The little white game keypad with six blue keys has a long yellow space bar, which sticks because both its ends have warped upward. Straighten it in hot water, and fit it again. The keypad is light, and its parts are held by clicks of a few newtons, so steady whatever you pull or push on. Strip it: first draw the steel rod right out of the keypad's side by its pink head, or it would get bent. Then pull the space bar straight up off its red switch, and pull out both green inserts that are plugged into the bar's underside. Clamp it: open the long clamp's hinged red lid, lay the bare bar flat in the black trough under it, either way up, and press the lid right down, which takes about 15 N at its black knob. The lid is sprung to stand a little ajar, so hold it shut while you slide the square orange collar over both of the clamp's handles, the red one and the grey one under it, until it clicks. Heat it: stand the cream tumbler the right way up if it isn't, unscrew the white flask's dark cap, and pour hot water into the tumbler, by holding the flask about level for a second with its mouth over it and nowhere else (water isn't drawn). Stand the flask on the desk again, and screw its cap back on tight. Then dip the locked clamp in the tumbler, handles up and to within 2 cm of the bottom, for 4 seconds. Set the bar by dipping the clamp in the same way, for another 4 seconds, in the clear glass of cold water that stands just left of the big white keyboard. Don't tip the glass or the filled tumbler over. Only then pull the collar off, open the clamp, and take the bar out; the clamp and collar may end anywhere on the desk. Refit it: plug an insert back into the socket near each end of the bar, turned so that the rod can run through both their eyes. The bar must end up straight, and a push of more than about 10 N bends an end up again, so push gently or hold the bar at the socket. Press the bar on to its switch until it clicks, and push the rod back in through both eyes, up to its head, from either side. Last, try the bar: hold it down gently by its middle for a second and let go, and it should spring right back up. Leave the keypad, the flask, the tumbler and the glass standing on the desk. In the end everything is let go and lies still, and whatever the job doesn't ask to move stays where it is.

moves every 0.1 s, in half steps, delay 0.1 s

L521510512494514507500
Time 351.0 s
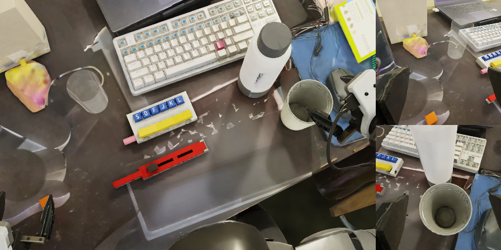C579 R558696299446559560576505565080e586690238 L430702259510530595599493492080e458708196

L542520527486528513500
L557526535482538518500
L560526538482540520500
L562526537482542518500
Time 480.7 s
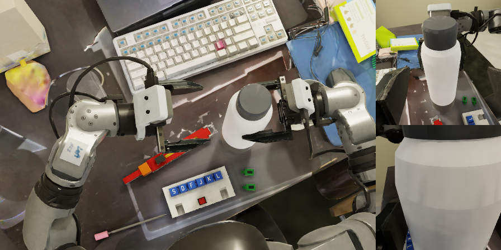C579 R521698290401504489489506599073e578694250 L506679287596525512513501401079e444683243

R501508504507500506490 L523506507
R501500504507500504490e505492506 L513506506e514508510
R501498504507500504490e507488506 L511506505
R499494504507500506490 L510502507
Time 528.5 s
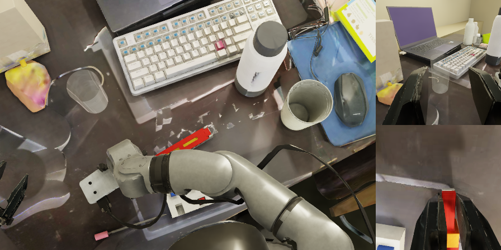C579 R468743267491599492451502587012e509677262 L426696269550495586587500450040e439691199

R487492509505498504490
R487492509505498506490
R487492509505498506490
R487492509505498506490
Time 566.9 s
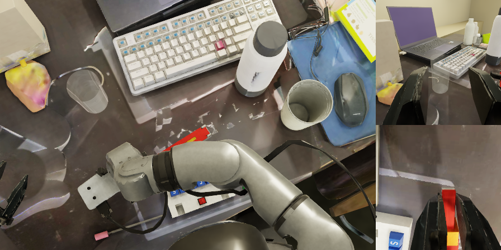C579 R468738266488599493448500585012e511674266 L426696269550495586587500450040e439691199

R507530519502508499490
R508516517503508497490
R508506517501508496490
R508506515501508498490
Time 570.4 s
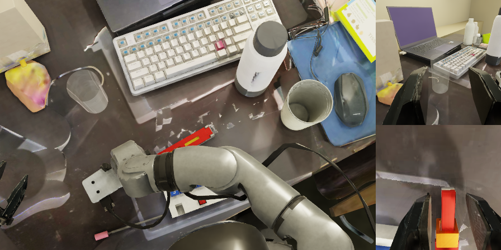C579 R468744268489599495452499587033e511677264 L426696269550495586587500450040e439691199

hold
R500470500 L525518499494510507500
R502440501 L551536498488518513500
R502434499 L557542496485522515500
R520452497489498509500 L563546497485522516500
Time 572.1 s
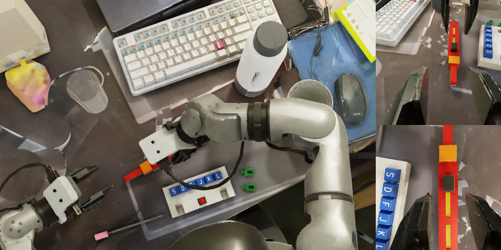C579 R488732278461589477452501588033e547674280 L461722267577538552555502417040e439692200

R494492500 L537546500492510506500
R494492500 L529542502495506503500
R494492500 L516528501
R495494503 L512522501
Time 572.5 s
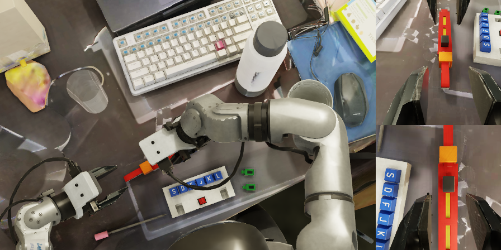C579 R488732278460589477451501587033e547674280 L467729267578543546550501413040e440695203

R495494503 L512520503
R495494503 L513520506
R495494503 L512518503
R495494503 L510518503
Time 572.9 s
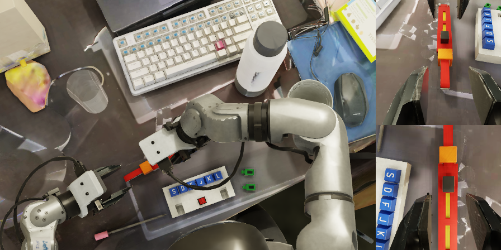C579 R488732278460589477451501587033e547674280 L468732268578543545550500413040e441697204

R495494503 L512518503
R495494503 L511516505
R495494503 L510512503
R495494503 L508506502
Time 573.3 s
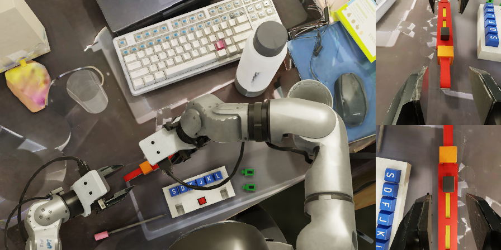C579 R488732278460589477451501587033e547674280 L469735268578543545550500413040e442698205

R495494503 L506502500
R496494501 L506500502
R496496501 L508500502
L508500502
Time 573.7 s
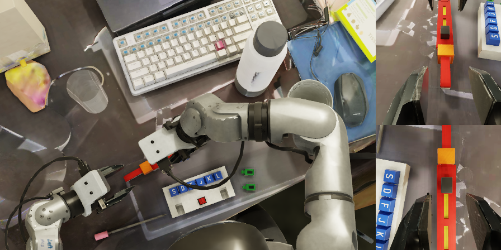C579 R487732279459588477451500587033e547674280 L469735268578543545550500413040e442698205

L508500500
L506500500
L508500500
L506500500
L506500500
L506500500
L506500500
L506500500
L506500500
L506500502
L504500501
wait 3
R495512496 L514510510
R491524495500502500500 L523518515
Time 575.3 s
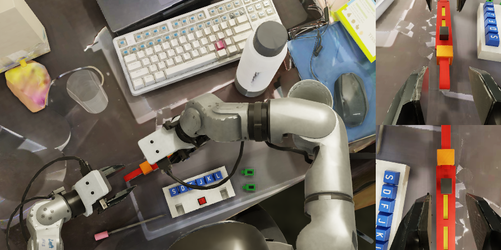C579 R487731278459588477451500587033e546675280 L470736268578543545549501413040e443699205

R489530495 L526524518
R496524499 L514518508
R501520498 L513516506
R502518499 L510514507
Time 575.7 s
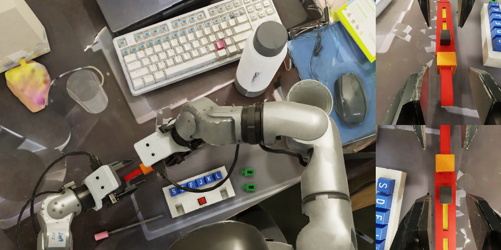C579 R485735278458588477452500588033e545677279 L474738271579542545549501413040e445701208

R501520496 L514514508
R501518498 L510512507
R502518499 L510512507
R504518499 L512510508
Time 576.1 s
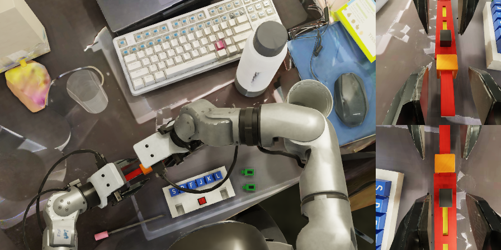C579 R484737278458588477452500588033e544678279 L476740272579543545549501413040e446702209

R505520497 L513510506
R505516497 L509508505
R505510497 L505504504
R505506497499500498473
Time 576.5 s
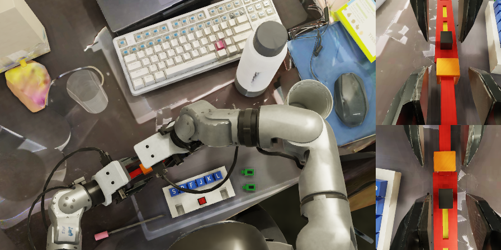C579 R484739278458588478452500588033e544679278 L478741273579543545549501413040e446703210

R505506497499500498473
R505506497499500498485
R502506499501500498493
R502506499501500498493
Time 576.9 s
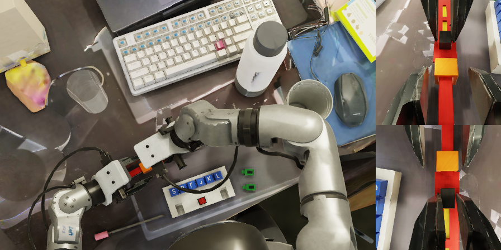C579 R484739278458588477452500588014e543679278 L478741273578543545549501413040e447703210

R505506497500500500493
R505506497 L500500500498502499470
R504506499 L500500500500502500470
R505506497 L501502498500500500483
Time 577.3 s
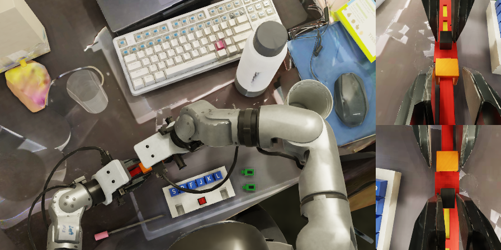C579 R484739278458588477452500588014e544679278 L478741274578543545549501413025e447703210

R505506497 L501500498500500500489
R505506497 L501500498500500500489
R505506497 L501502496498502499489
R505506497 L501502496
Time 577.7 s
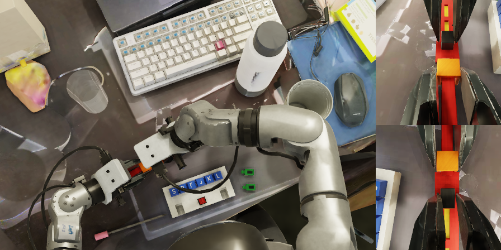C579 R484739278458588477452500588014e544679278 L478741274578543545549501413022e446703210

R505506497
R505506497
R504506499
R502504499
R502504499
R502504499
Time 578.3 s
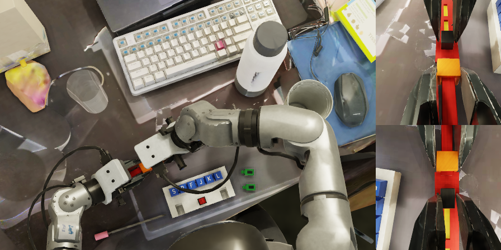C579 R484739278458588477452499588014e544679278 L478742274578543545549501413022e446703210

R502504499
R502504499
R502504499
R502504499
R502504499 L495500496
R502504499 L490500493
R502504499 L486498492
R504504499 L480498490
R504504501 L470500483
R504504501 L459500478
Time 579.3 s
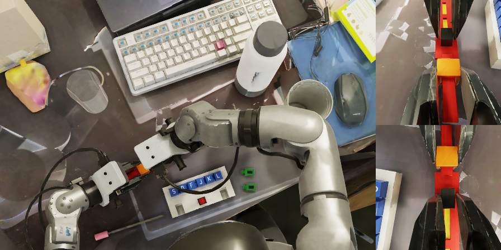C579 R484739277458588477451499587014e544680278 L476742272579543544549501413022e446703210

R504504501 L451500475
R504504501 L449500475
R504504501 L451500475
R504504501 L449500475
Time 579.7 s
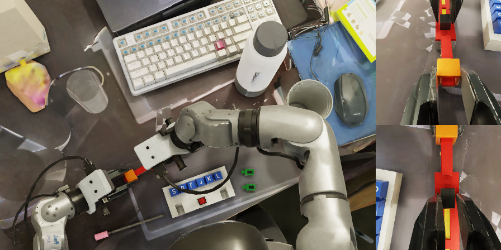C579 R484739277458588477451499587014e544680278 L469742268579543544548501412022e445702209

R504504501 L448500472
R504504501 L448500472
R503504503 L446494507502494501490
R503504503 L442490542504492501490
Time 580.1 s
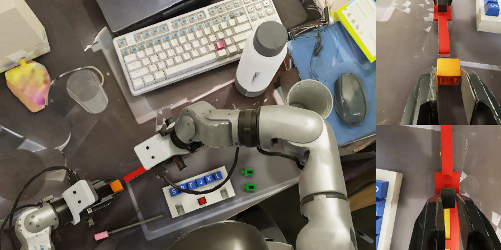C579 R484739277458588477451499587014e544680278 L462742264579544543548499412022e444701209

R503504503 L459492540502492501490
R504504501 L462498531498480499490
R504504501 L463500529498470499490
R504504501 L464496531500470500490
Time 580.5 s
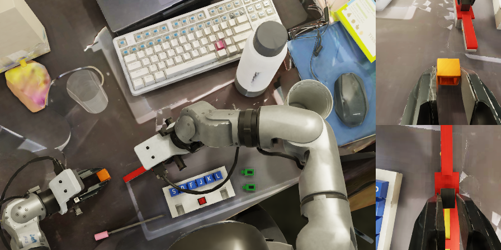C579 R484739277458588477451499587014e544680278 L456741270577544547553500415022e444700215

R503504503 L464492531502470501490
R503504503 L467492528502472501490
R504504501 L468490526504474501490
R504504501 L472492523504478501490
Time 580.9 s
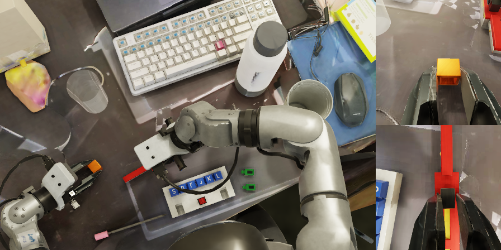C579 R484739277458588477451499587014e544680278 L451742275568544559566499425022e444700215

R504504501 L476492518502482501490
R504504501 L481496515502486501490
R503504503 L482502511502488501490
R503504503 L482506511502488501490
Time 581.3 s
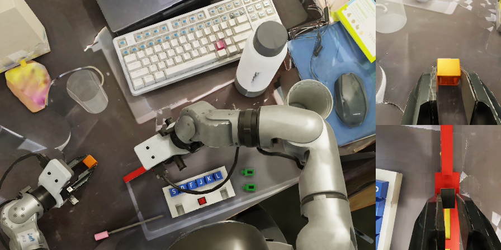C579 R484739277458588477451499587014e544680278 L449742277563544564572499431022e444700214

R503504503 L487508511504490501490
R504504501 L489502509504494501490
R504504501 L490500505
R504504501 L491500502
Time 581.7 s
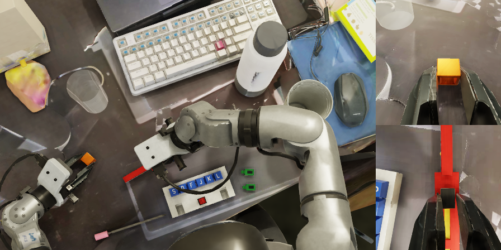C579 R484739277458588477451499587014e544680278 L447743279560543567575500434022e444701216

R503504503 L494500500
R503504503 L496500501
R503504503 L496500501
R504504501 L496500501
R504504501 L496500501
R504504501 L496500501
R504504501 L496500501
R504504501 L496500501
R503504503 L496500501
R503504503 L496500501
R503504503 L496500501
R504504501 L496500501
R504504501 L496500501
R504504501 L496500501
R504504501
R504504501
R503504503
R503504503
R503504503 L498500499499500502515
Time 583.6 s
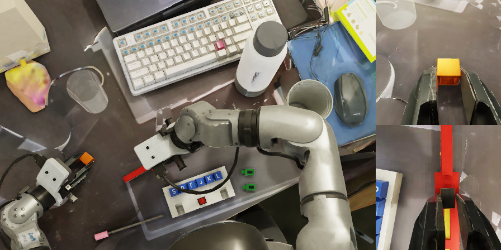C579 R484739277458588477451499587014e544680278 L447743279560543568575500434022e444701216

R504504501 L498500499499500502515
R504504501 L498498499500500500511
R504504501
R503504503
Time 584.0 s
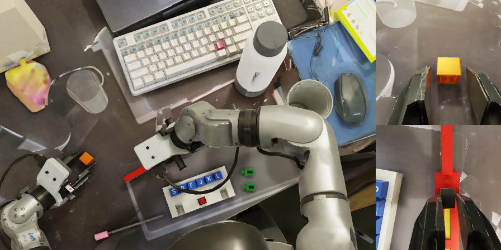C579 R484739277458588477451499587014e544680278 L447743279559544568575500434035e444701215

R503504503
R503504503
R504504501 L489470495
R504504501 L479442488
R504504501 L473420484
R504504501 L487438496
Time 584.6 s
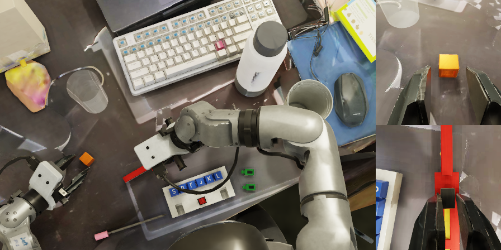C579 R484739277458588477451499587014e543680278 L444739276559545567575500434035e442699212

R488500499501508496490 L497466503
R471498494499516496490 L501488504
R459498492499522498490 L498494501
R455498491498522499490 L498494501
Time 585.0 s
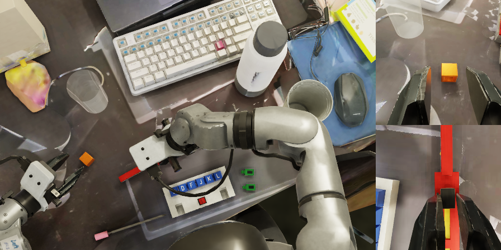C579 R481739277458588480455499589014e541680278 L443733276559544568575500434035e440696209

R455500489498522499490 L498496501
R457500492499522498490 L498496501
R457500492499522498490 L498496501
R457502490499522498490 L498496501
